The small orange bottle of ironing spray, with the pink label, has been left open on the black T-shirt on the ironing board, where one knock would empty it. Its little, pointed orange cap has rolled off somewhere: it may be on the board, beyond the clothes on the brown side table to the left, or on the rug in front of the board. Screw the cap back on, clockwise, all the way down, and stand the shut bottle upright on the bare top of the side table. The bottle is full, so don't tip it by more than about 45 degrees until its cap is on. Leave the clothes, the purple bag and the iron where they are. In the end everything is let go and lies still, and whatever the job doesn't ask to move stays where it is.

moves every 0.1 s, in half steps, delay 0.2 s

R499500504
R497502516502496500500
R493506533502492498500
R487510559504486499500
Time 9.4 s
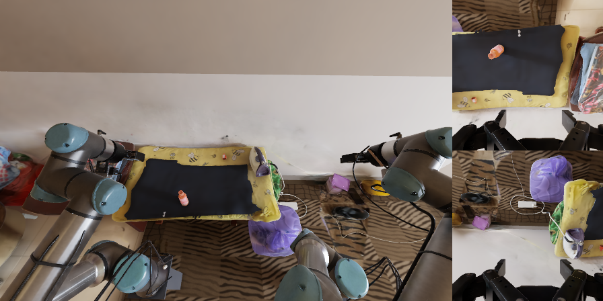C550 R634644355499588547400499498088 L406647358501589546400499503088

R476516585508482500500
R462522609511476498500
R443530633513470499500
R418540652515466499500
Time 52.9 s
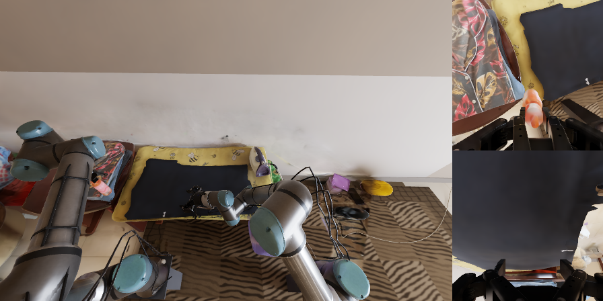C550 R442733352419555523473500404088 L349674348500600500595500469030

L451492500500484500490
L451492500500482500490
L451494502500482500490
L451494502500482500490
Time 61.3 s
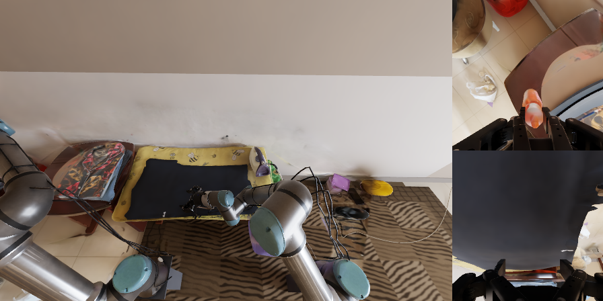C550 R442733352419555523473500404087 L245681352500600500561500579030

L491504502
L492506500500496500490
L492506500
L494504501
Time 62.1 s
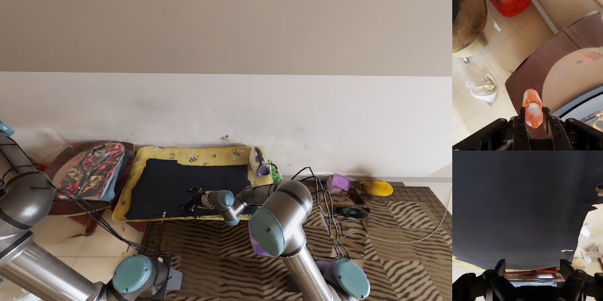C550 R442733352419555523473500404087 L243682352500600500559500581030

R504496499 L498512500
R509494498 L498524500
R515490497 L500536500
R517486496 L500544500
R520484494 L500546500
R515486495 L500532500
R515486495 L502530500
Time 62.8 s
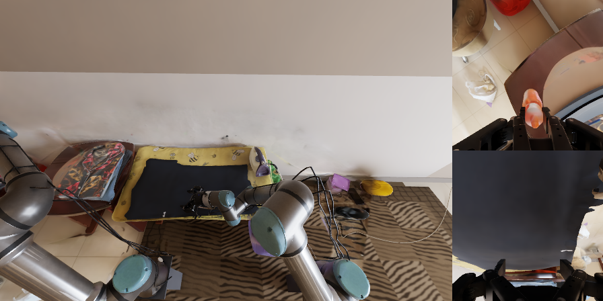C550 R444732351420555523473500404087 L243687352500600500559500581030

R517486496 L502528498
R518484494 L502528498
R518484494 L502528498
R518484494 L500526500
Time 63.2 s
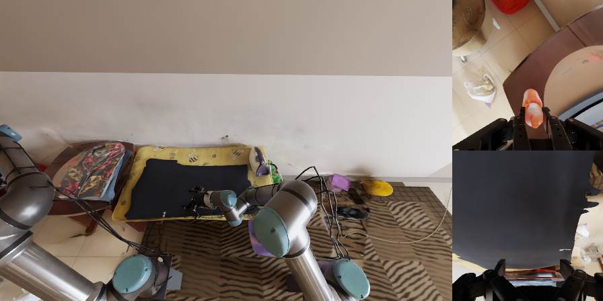C550 R446731351420555523473500404087 L243691352500600500559500581030

R513486497 L500520500
R513486497 L500514500
R515486495 L500512500
R515486495 L502510498
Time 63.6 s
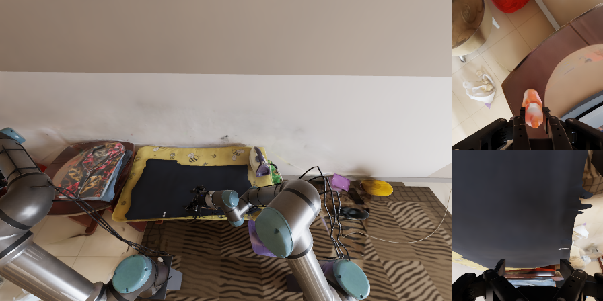C550 R448729350420555523473500404087 L243694352500600500559500581030

R515486495 L502508498
R515486495 L502508498
R515488495 L500506500
R513488497
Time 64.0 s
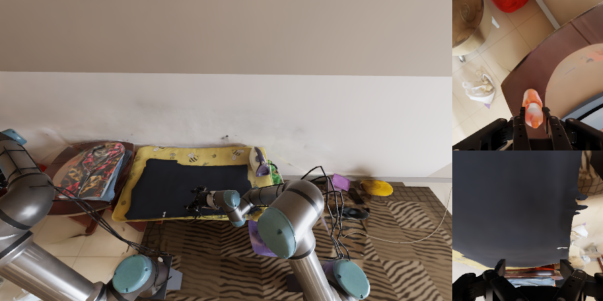C550 R450728349420555523473500404087 L243696352500600500559500581030

R511490496 L500502500
R509490498
R509490498 L502504498
R509490498
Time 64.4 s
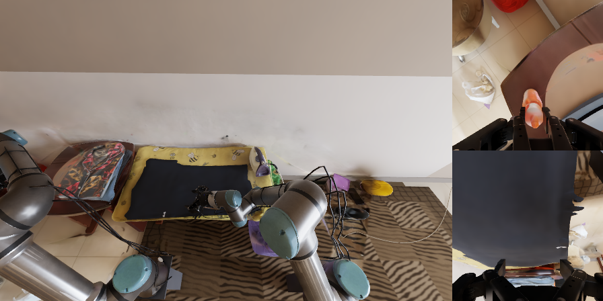C550 R451727349420555523473500404087 L243697352500600500559500581030

R509492498 L502502498
R507492497 L500500500
R507492497 L500500500
R507492497
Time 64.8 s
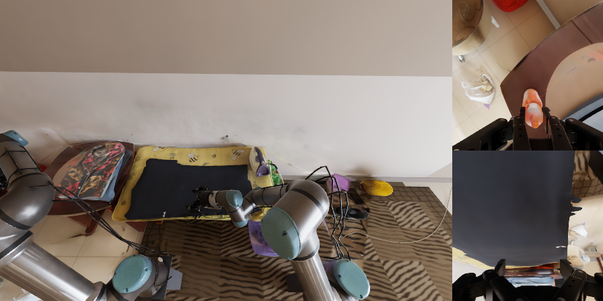C550 R452726349420555523473500404087 L243698352500600500559500581030

R507492497 L500500500
R507492497 L500502500
R507492497
R507492497
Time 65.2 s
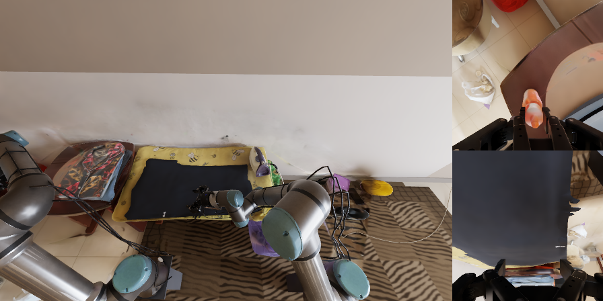C550 R453726349420555523473500404087 L243698352500600500559500581030

R507492497 L500502500
R507494497
R504494499
R502496498
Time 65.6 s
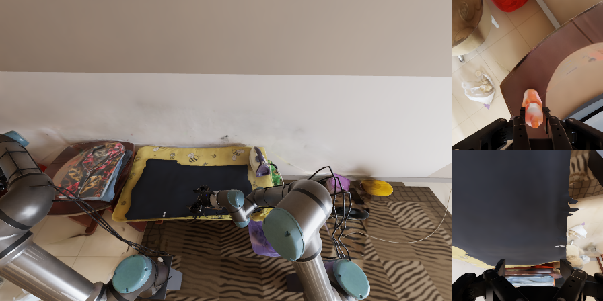C550 R454725348419555523473500404087 L243698352500600500559500581030

R502496500
hold
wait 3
L500500500500500500532
L500500500500500500532
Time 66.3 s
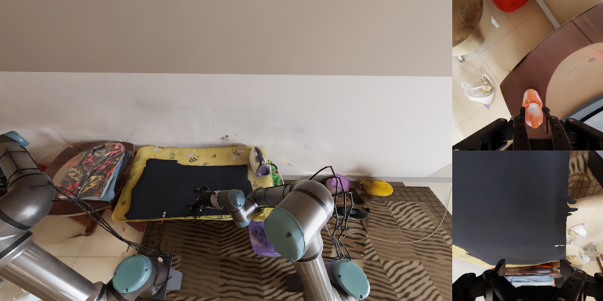C550 R454725348419555523473500404087 L243698352500600500559500581030

L500500500500500500532
L500500500500500500532
L500488500500500500525
L500476500500500500510
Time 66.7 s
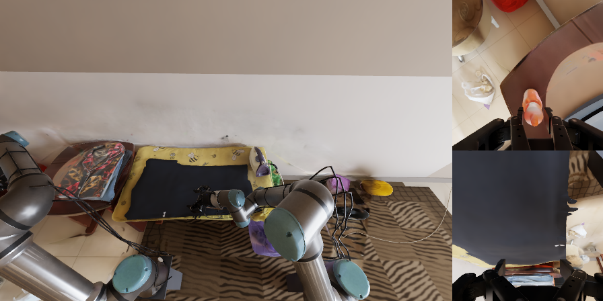C550 R454725348419555523473500404087 L243698352500600500559500581052

L500464500
L500456500
L500458500
L500456500
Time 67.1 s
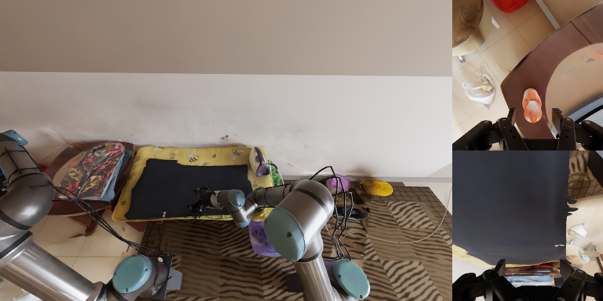C550 R454725348419555523473500404087 L243696352500600500559500581062

L500454500
L500452500
L500452500
L500458500
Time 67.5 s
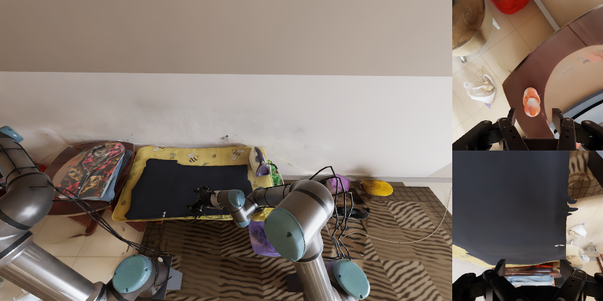C550 R454725348419555523473500404087 L243690352500600500559500581062

L500472500
L500484500
L500494500
hold
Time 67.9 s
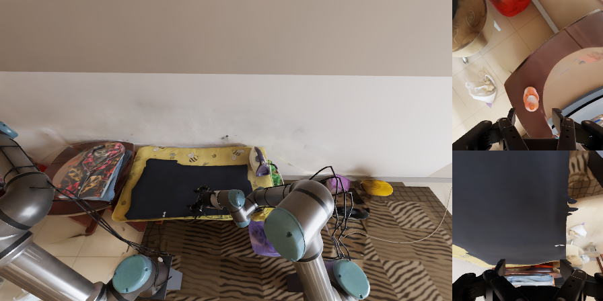C550 R454724348419555523473500404087 L243685352499600500559500581062

hold
L500506500
L500506500
L500504500
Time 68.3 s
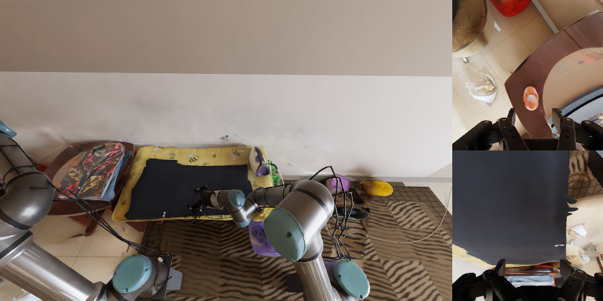C550 R454725348419555523473500404087 L243684352499600500559500581062

hold
hold
hold
hold
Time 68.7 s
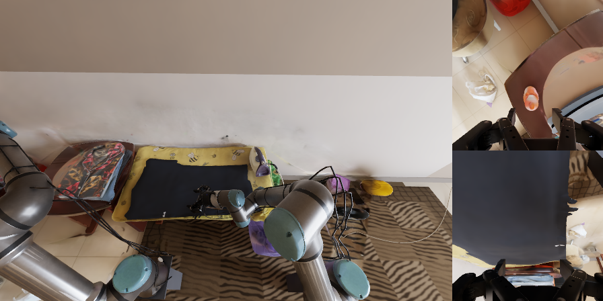C550 R454725348419555523473500404087 L243685352500600500559500581062

hold
hold
hold
hold
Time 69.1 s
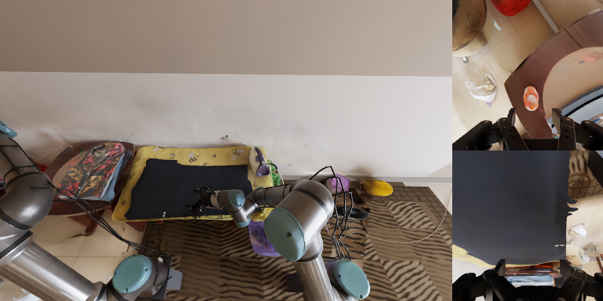C550 R454725348419555523473500404087 L243685352500600500559500581062

hold
hold
hold
hold
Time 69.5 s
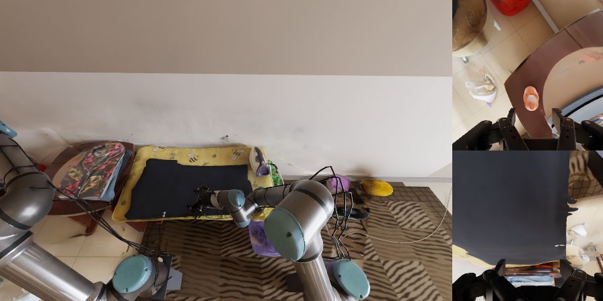C550 R454725348419555523473500404087 L243685352500600500559500581062

hold
hold
hold
